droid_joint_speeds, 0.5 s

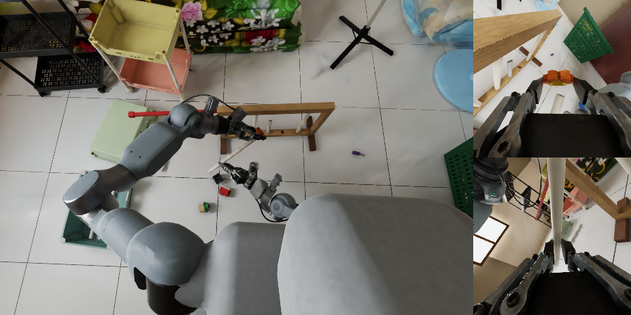R joints -59 71 -33 76 70 15 -22, 333 189 201, 53 85 -6, 46 -35 -82, 15. L joints 30 -39 26 -88 -65 35 42, 430 42 299, 5 -87 -49, -69 -38 61, 54. Camera 75 114 1201, 28 1 -96, 6 -100 0

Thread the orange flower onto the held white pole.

[0.00, 0.00, 0.00, 0.00, 0.00, 0.00, 0.00, 1.00, -0.08, 0.13, 0.17, -0.06, -0.12, -0.10, -0.02, 0.88]
